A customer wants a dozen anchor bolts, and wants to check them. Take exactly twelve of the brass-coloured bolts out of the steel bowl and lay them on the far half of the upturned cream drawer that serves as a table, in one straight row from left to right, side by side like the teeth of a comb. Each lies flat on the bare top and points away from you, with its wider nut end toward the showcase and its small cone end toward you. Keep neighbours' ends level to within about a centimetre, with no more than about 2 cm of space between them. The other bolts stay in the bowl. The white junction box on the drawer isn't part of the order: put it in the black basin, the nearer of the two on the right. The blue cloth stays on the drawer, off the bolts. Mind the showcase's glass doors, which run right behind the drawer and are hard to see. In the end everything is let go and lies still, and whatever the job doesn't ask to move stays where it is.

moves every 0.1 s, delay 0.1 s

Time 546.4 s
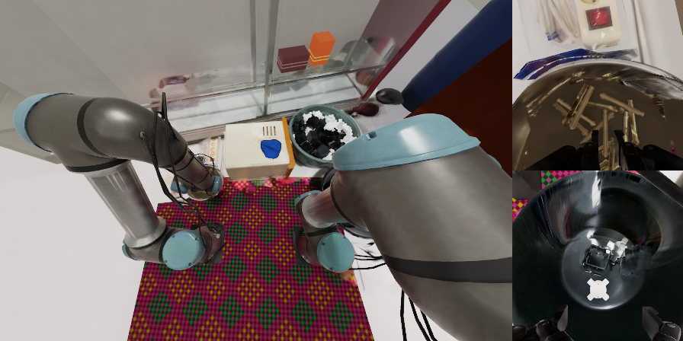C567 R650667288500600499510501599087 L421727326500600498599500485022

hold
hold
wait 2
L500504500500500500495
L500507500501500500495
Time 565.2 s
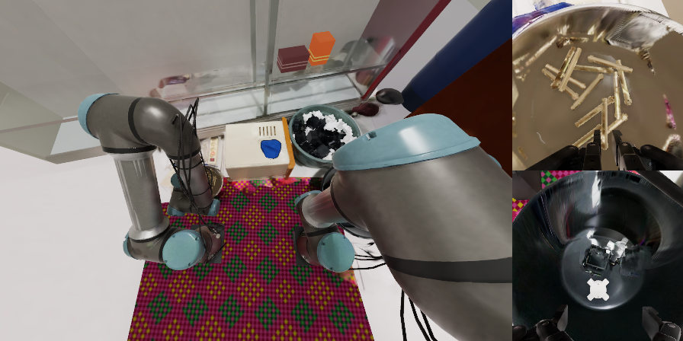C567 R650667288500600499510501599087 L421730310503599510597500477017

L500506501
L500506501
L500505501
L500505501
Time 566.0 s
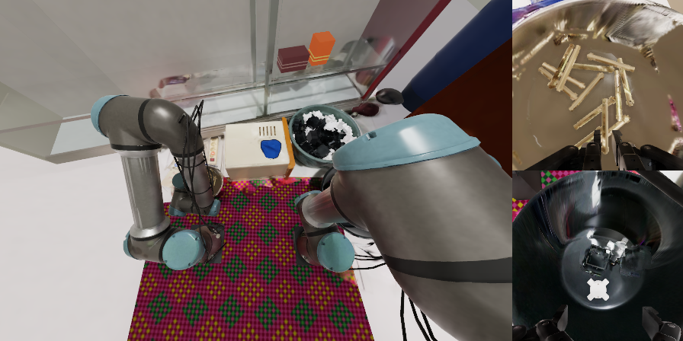C567 R650667288500600499510501599087 L421733310503599510597500477017

L500501501500500500483
hold
L500500501500500500490
L500500501500500500493
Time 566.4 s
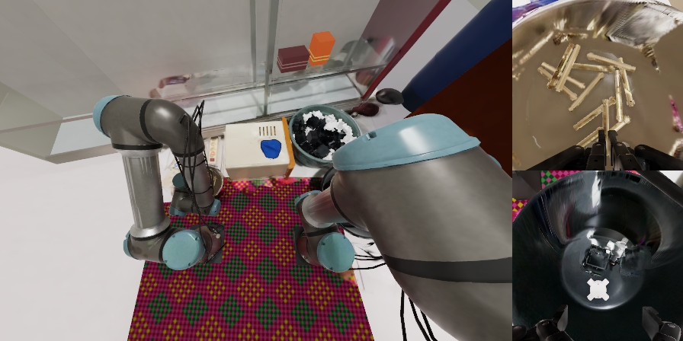C567 R650667288500600499510501599087 L421733310503599510597500477007

L500495500500500500493
L500490500500500500493
L500476499
L499464497
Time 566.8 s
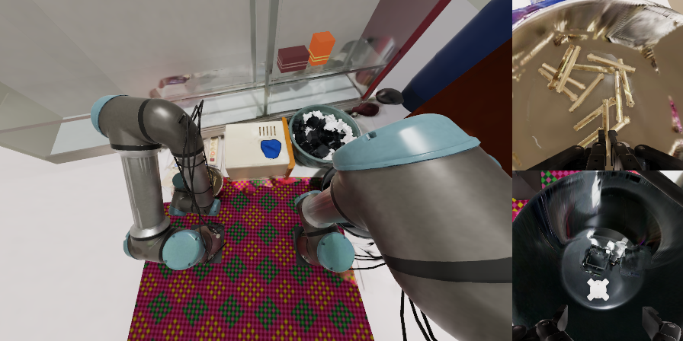C567 R650667288500600499510501599087 L421732310503599510597500477007

L500443498500509500493
L501427498501517499493
L505414499501525499493
L508407499501529499493
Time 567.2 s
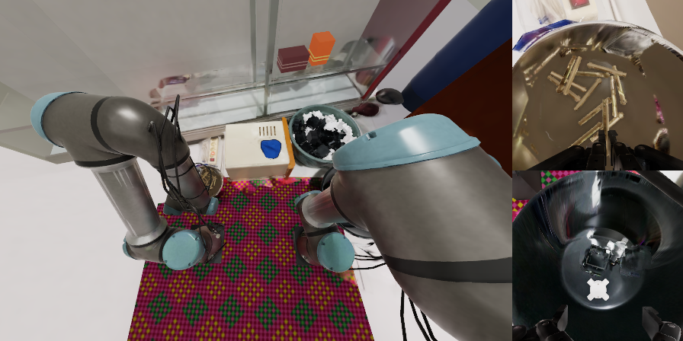C567 R650667288500600499510501599087 L421721310503599510596500471007

L507427498501524499493
L509425499501525500493
L511423500502526499493
L514415501502529499493
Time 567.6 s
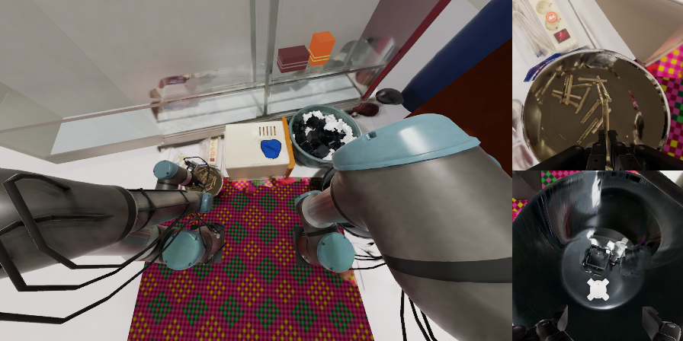C567 R650667288500600499510501599087 L423701311506599510587500451007

L516408502502532499493
L512427501501525499493
L511437500501526500493
L509446499501527500493
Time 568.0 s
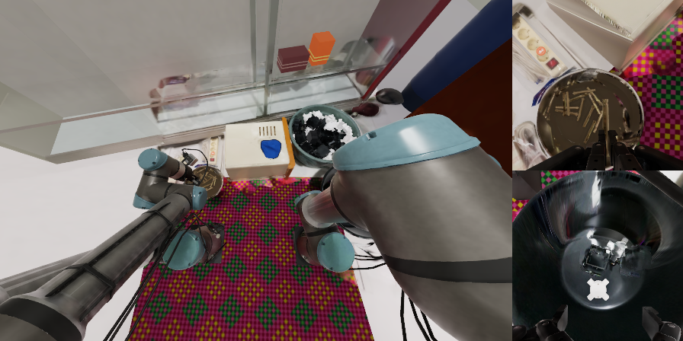C567 R650667288500600499510501599087 L426681312509599509573500432007

L507458500501525500493
L506466500501523499493
L504477500501516499493
L502486500501511499493
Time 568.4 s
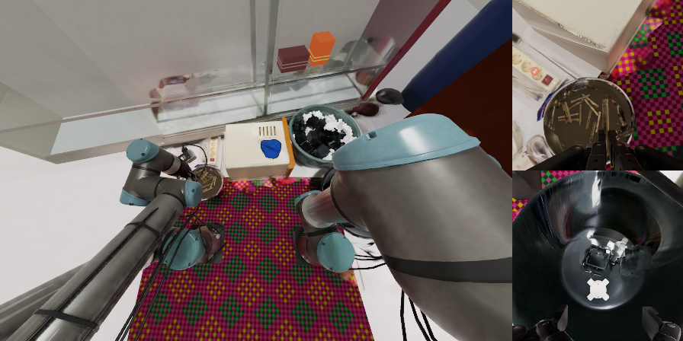C567 R650667288500600499510501599087 L428671311511599508558500418007

L501493500501506500493
L501496500501503500493
hold
hold
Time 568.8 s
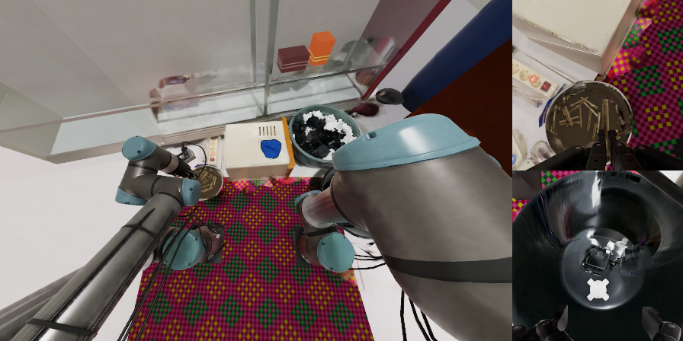C567 R650667288500600499510501599087 L428668312512599508552501414007

hold
hold
L500500501500501500493
L502498506499504500493
L505495513499508501493
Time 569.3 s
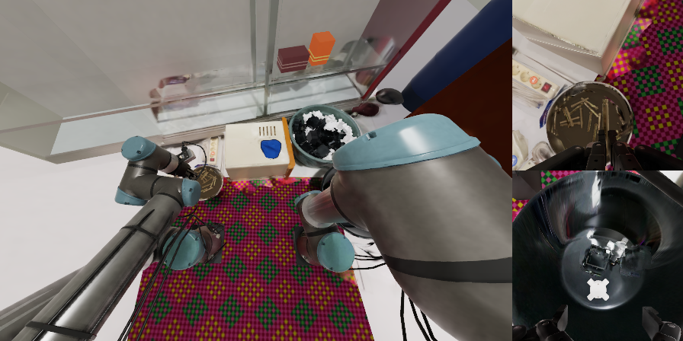C567 R650667288500600499510501599087 L428668312512599508551501414007

L510492523499513501493
L515488533500519501493
L520486543500525502493
L526484553500531502493
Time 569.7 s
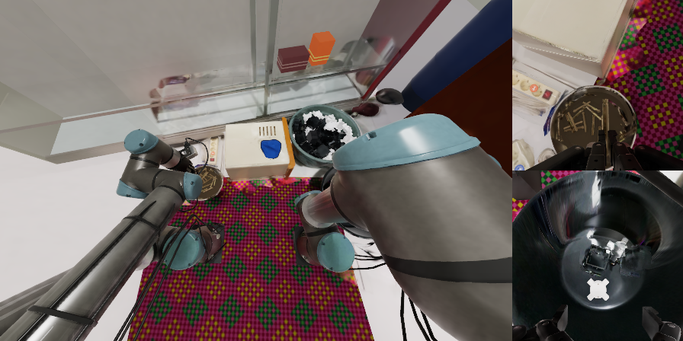C567 R650667288500600499510501599087 L431666318512599506540501408007

L532484562500536502493
L537485569499541502493
L543487575499544502493
L549490580499548502493
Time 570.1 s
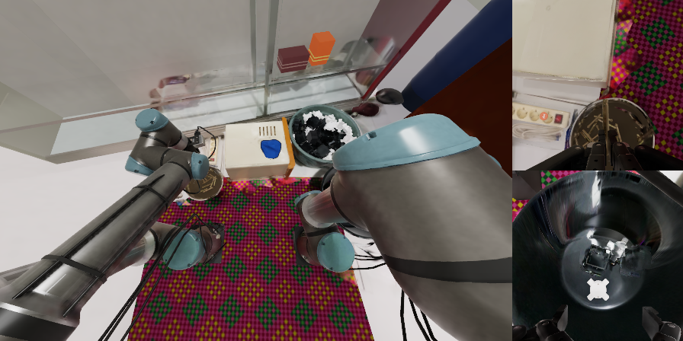C567 R650667288500600499510501599087 L437662330511599503515502401007

L555495584499550502493
L560500586499552501493
L565506586499554501493
L569512585499554500493
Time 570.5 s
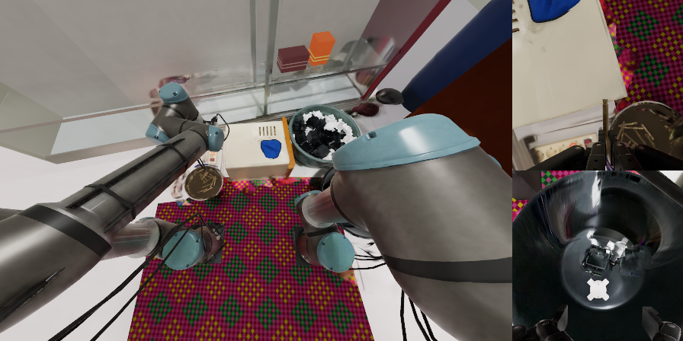C567 R650667288500600499510501599087 L450660350510599498474501403007

L573518582499555500493
L575524578498554499493
L576529573498553499493
L575534567498552498493
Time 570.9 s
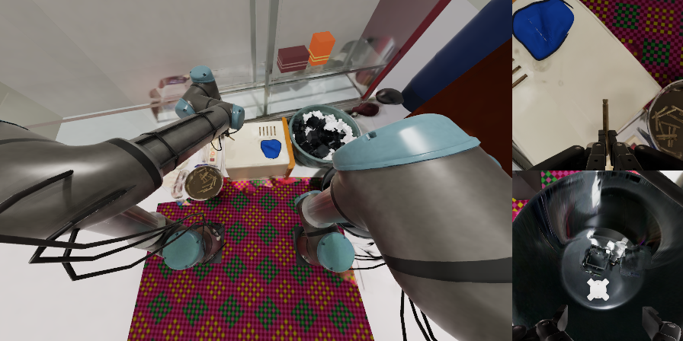C567 R650667288500600499510501599087 L467663370508599493434500425007

L574537561498549498493
L571539554498547498493
L567539547498543498493
L561538539498539498493
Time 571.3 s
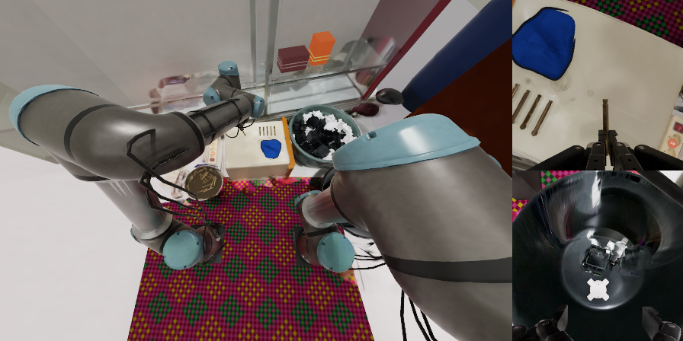C567 R650667288500600499510501599087 L486673387505599488407500463007

L554536532498534498493
L546532526498529498493
L537527520498523498493
L526521514498516499493
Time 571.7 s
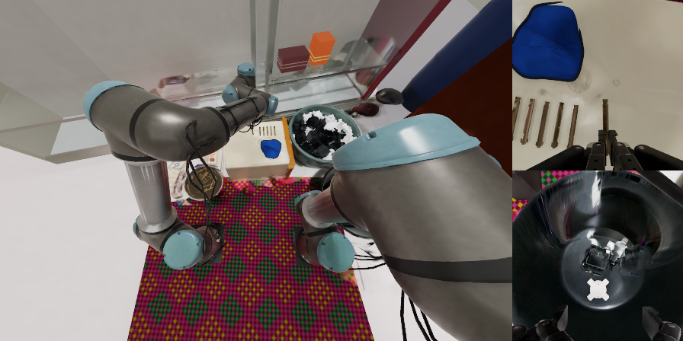C567 R650667288500600499510501599087 L498680393503599486401501487007

L517514509499510499493
L510509505499506499493
L505505502499503500493
L502503501
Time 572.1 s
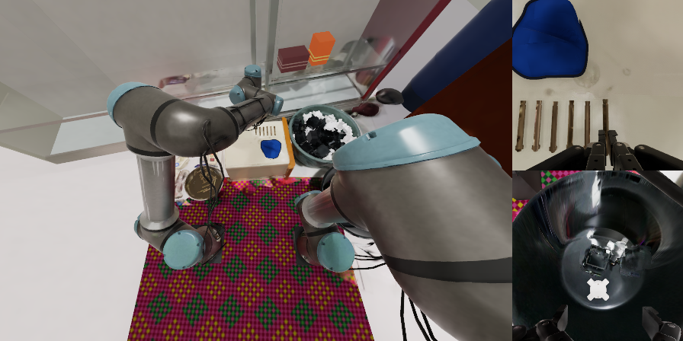C567 R650667288500600499510501599087 L503684396502599484400502498007

L501502500
hold
hold
hold
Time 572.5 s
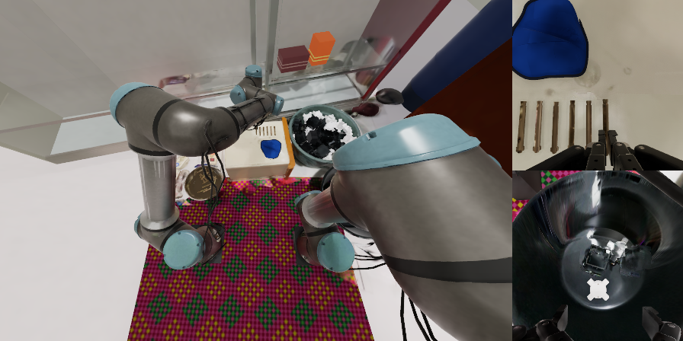C567 R650667288500600499510501599087 L503684396502599484400502499007

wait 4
L500502500
L500503501
L500505501
L500506500
L500506500
L500506500
L500505500
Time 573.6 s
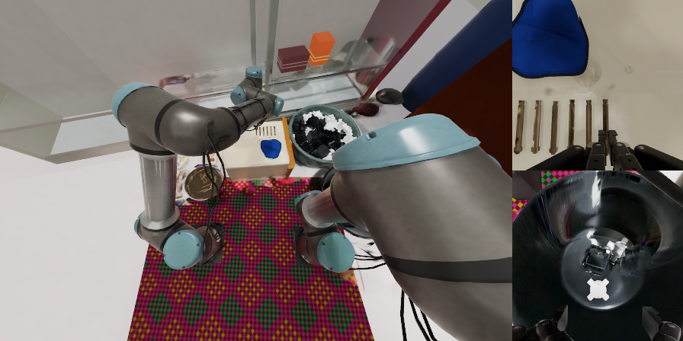C567 R650667288500600499510501599087 L503685396502599484400502499007

L500504500
L500503500500500500514
hold
hold
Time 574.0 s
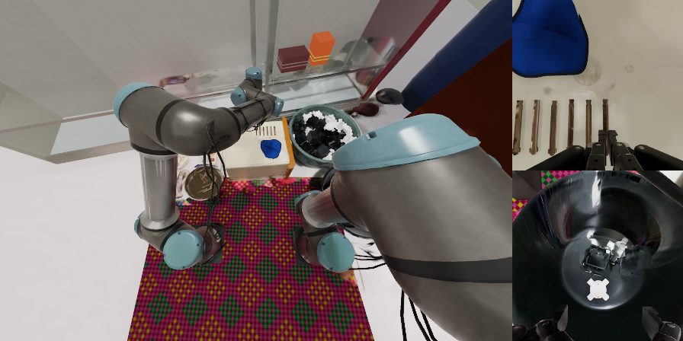C567 R650667288500600499510501599087 L503686397502599484400502499007

hold
L500496500
L499493501500500500489
L498482502505507500504
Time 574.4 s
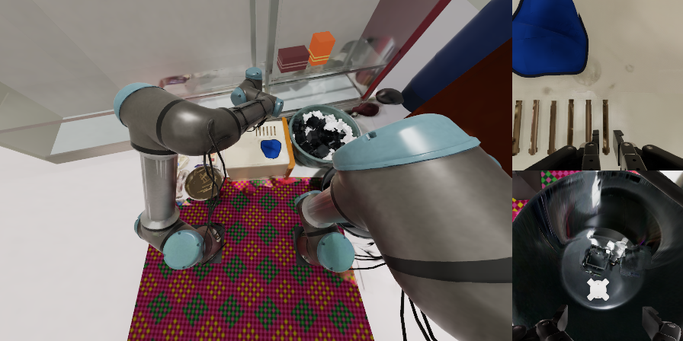C567 R650667288500600499510501599087 L503687396502599484400502499020

L497471505509514500500
L489455505513521500500
L481444505515526500507
L471437503513523500505
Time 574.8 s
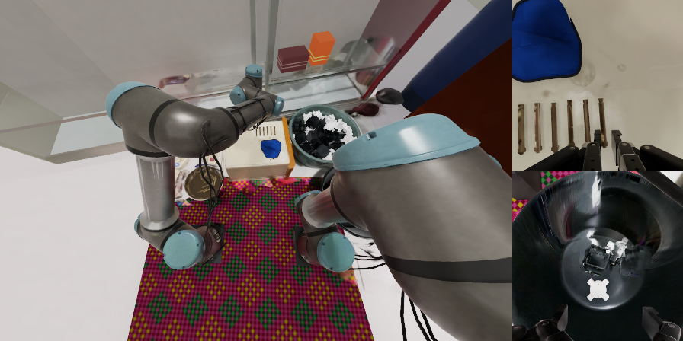C567 R650667288500600499510501599087 L502681397501599489400502508020

L462433503511518500500
L461439502507512500500
L462445501505507500500
L469457500502503500500
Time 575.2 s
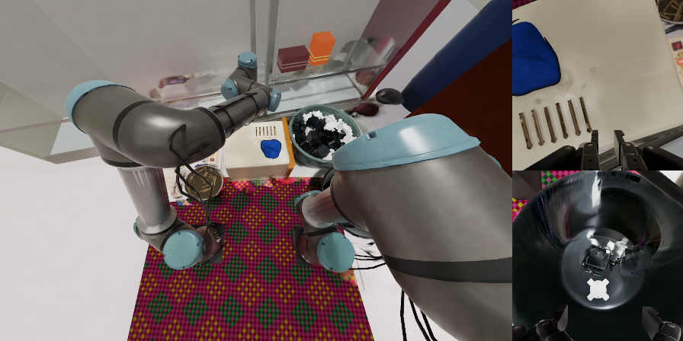C567 R650667288500600499510501599087 L494665398500600499403500525022

L476467500
L484478500
L491485501
L495491501
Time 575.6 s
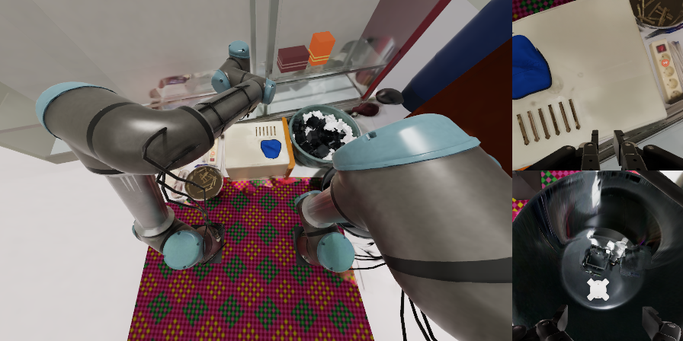C567 R650667288500600499510501599087 L488658398500600500403500526022

L498494500
L499495500
L499496500
L499496500
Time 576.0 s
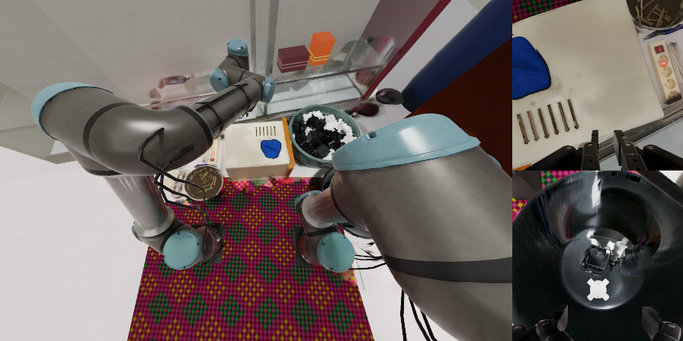C567 R650667288500600499510501599087 L488657398500600500403500526022

L499497501
L500499501
hold
hold
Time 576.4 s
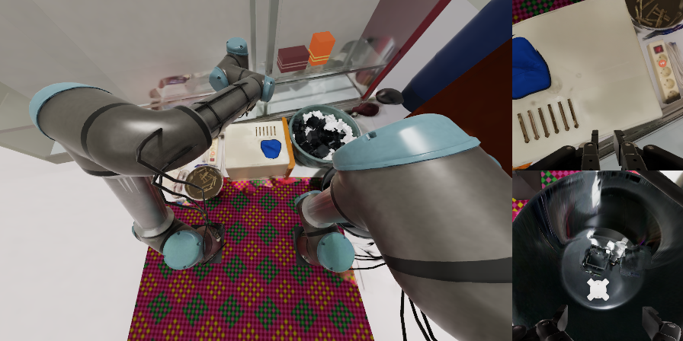C567 R650667288500600499510501599087 L488656398500600500403500526022

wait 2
L498503498500501500500
L491507495500504500500
L481513489500508500500
L467520480500513500500
L454526471500517500500
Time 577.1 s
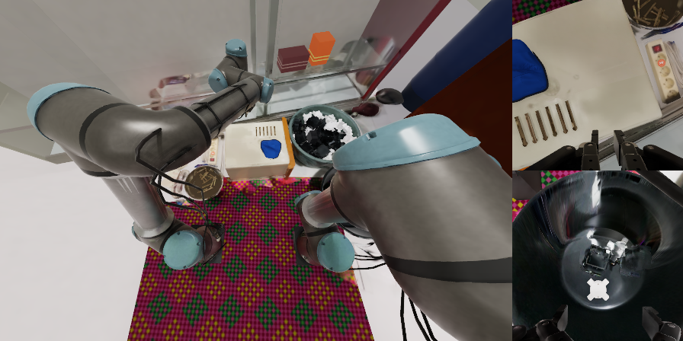C567 R650667288500600499510501599087 L486658397500600500404500529022

L442534461500522500500
L432540451500526500500
L425545440501529500500
L420548430501532500500
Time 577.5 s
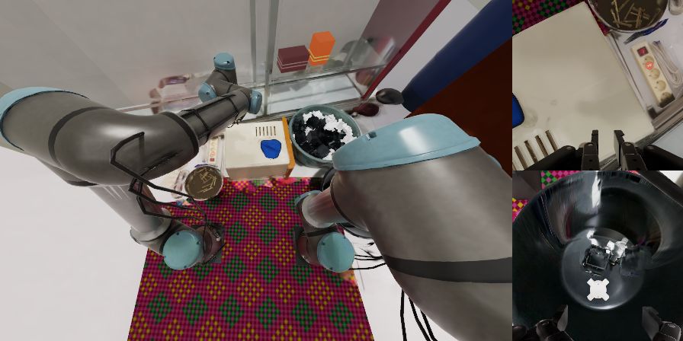C567 R650667288500600499510501599087 L473665389500600500410500545022

L417550420501534500500
L417550411500535500500
L437538429500527500500
L439537425500527500500
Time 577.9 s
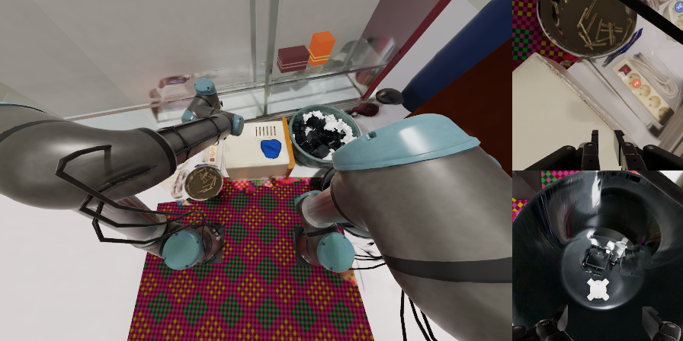C567 R650667288500600499510501599087 L454677371500600500426500567022

L442535421500527500500
L442536414500528500500
L444535410500528500500
L449533412500527500500
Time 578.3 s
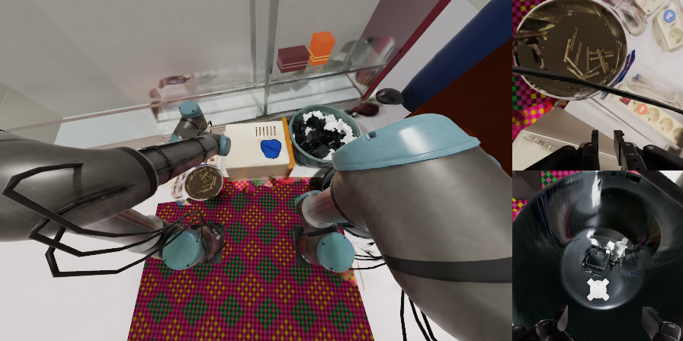C567 R650667288500600499510501599087 L439686353500600500443500582022

L457528420500524500500
L466522432500520500500
L476516449500514500500
L484510467500509500500
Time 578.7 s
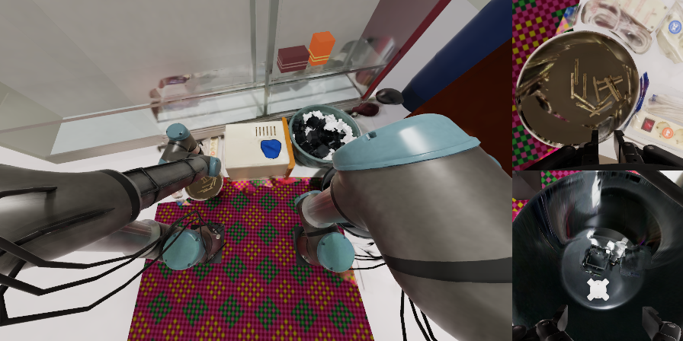C567 R650667288500600499510501599087 L428693334500600500461500592022

L491506480500505500500
L495503490
L498501495
L499501497
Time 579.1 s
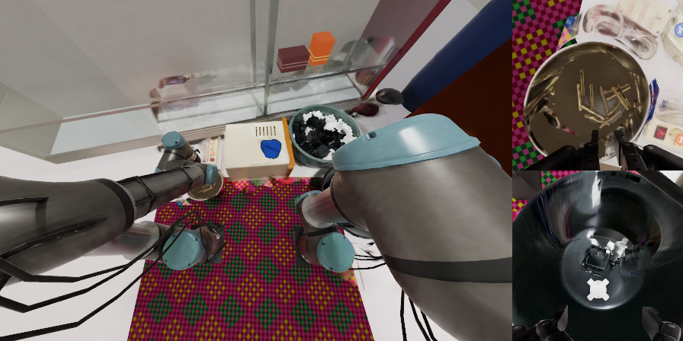C567 R650667288500600499510501599087 L425695328501600500466500594022

hold
hold
hold
hold
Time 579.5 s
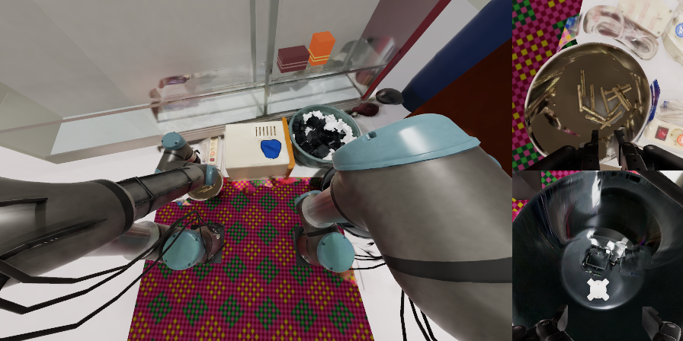C567 R650667288500600499510501599087 L425695327501600500467500594022

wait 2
L499504501
L498515501
L496532500500499500500
L493550497500498500500
L491565493500497500500
L489574487500496499500
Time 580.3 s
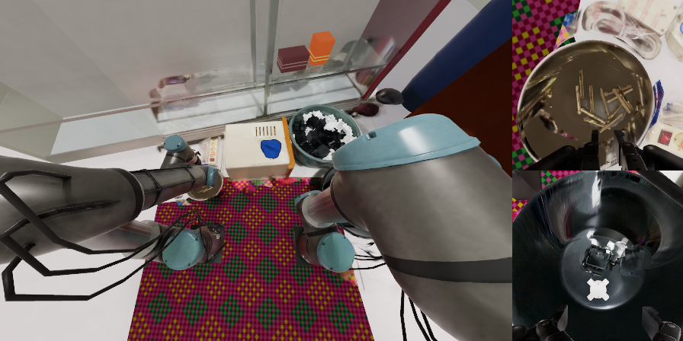C567 R650667288500600499510501599087 L424703327501600500466500594022

L488576481501496499500
L488572477501496499500
L489562475500497499500
L491547478
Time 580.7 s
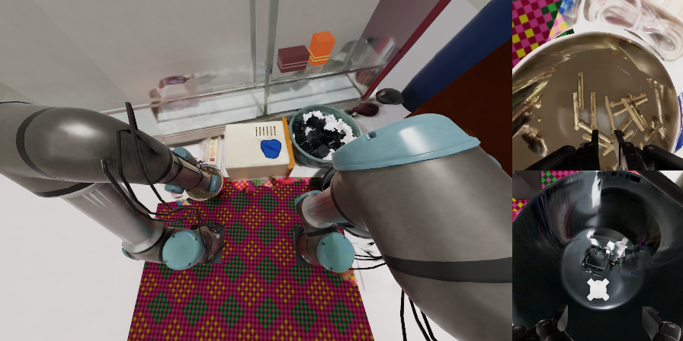C567 R650667288500600499510501599087 L422719324501600501463499593022

L494531484
L497518490
L499510495
L500505497
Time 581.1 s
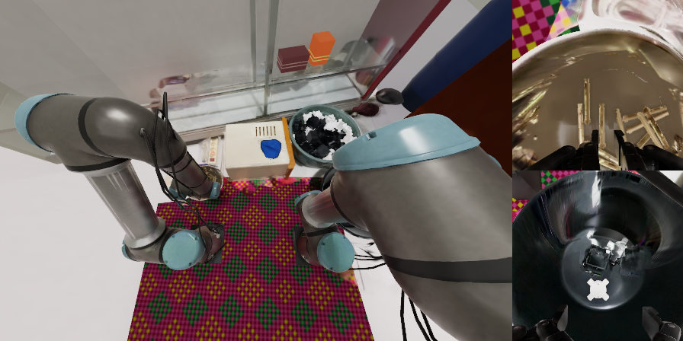C567 R650667288500600499510501599087 L420728320501600501462500592022

L500503498
hold
hold
hold
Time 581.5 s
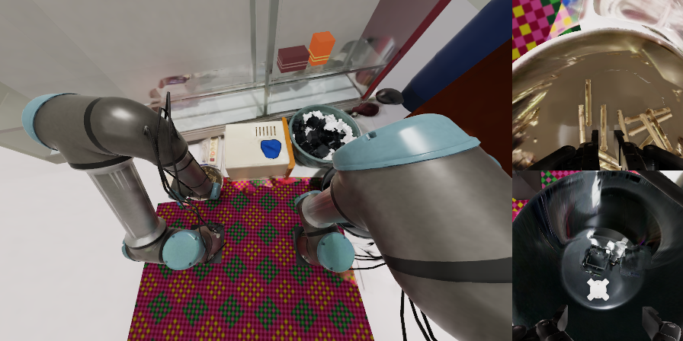C567 R650667288500600499510501599087 L420729319502600501462500592022

hold
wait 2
L500501501501499500492
L500503501501499499492
L500507501501499499492
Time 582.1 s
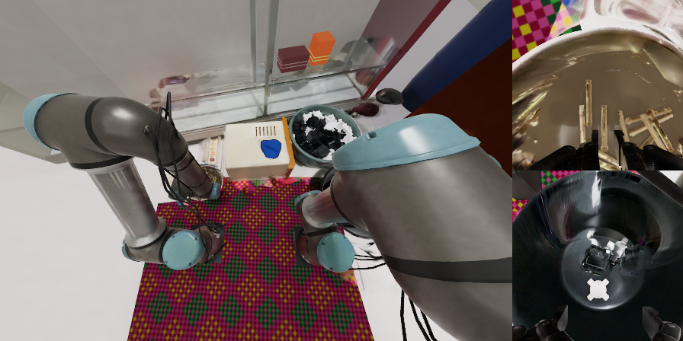C567 R650667288500600499510501599087 L420729319502600501462500592022

L500510500
L500511500
L500511500
L500510501
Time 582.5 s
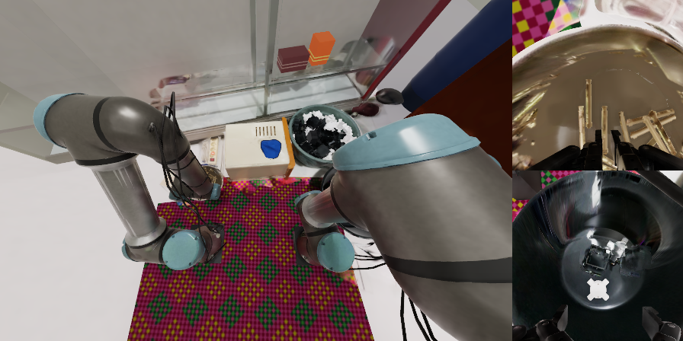C567 R650667288500600499510501599087 L420731319502600501461500592014

L500509501
L500507501
L500506501
L500506501
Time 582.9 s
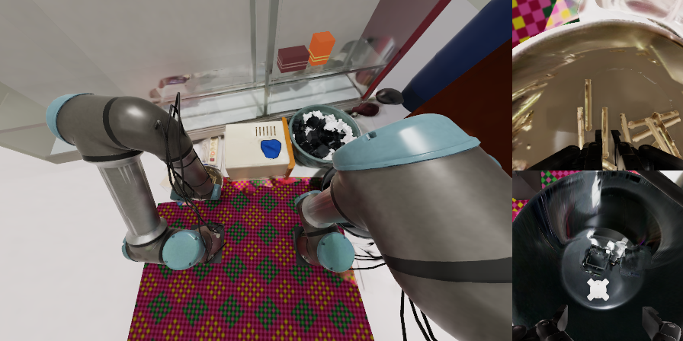C567 R650667288500600499510501599087 L420733319503600501461500592014

L500506501
L500505501
L500505500
L500505500
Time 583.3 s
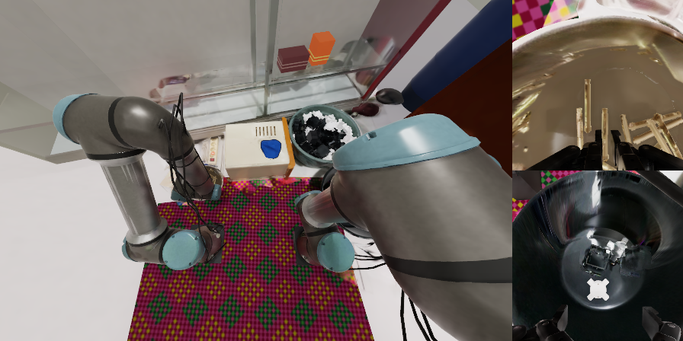C567 R650667288500600499510501599087 L420734319503600501461500592014

L500505500
L501503500500500500495
L501502500500500500495
L501501500500500500486
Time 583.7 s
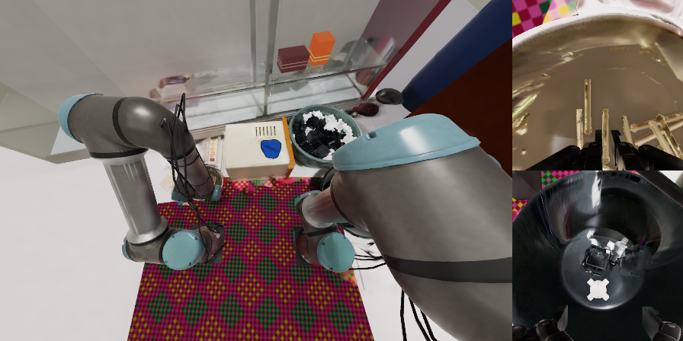C567 R650667288500600499510501599087 L420736319503600501461500592014

L501501500500500500486
L501501500500500500488
L500500500500500500491
L500500500500501500493
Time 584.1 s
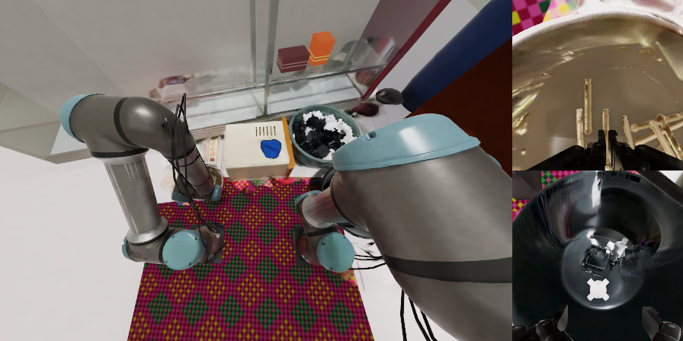C567 R650667288500600499510501599087 L420736319503600502461500592007

L500500500500501500493
L500495500500501500493
L500490500
L500476500
L499463500
